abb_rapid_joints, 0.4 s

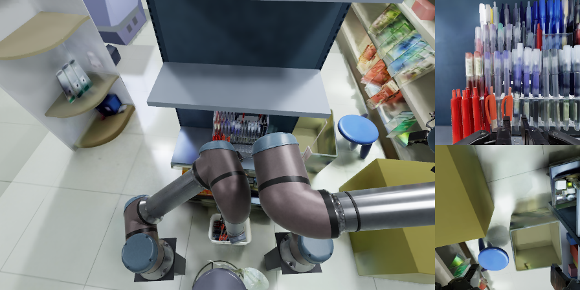R joints 0 -115 102 -89 -65 -63, 243 -661 432, 43 -21 -88, 42 91 -1, 87. L joints 15 -36 124 -255 -20 171, 491 -50 106, 99 -8 -8, -8 -100 -4, 16. Camera -102 23 998, 57 -1 -82, -4 -100 -2
T_ROB_R: MoveAbsJ [-0.5,-115.1,101.8,-89.4,-64.9,-62.8], vmax, fine, tool0;
T_ROB_R: g_MoveTo 87.4;
T_ROB_L: MoveAbsJ [14.9,-36.1,123.6,-255.3,-20.0,171.2], vmax, fine, tool0;
T_ROB_L: g_MoveTo 15.9;

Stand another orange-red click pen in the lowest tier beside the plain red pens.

T_ROB_R: g_MoveTo 87.5;
T_ROB_L: MoveAbsJ [8.8,-48.8,132.4,-233.3,-23.5,153.2], vmax, fine, tool0;
T_ROB_L: g_MoveTo 15.3;
